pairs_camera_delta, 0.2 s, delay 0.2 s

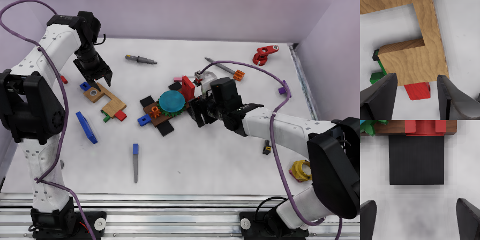R 80 -27 752, -42 -21 89, 83 -49 28, 64. L -283 -128 745, -14 32 94, 79 -54 30, 34. Camera 704, 3 -46 -89

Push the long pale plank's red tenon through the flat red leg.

R: position x=+0 y=+0 z=+0 grip=+1 | L: position x=+1 y=+0 z=+19 rotation rx=+3.3 ry=-8.5 rz=-9.9 grip=-1
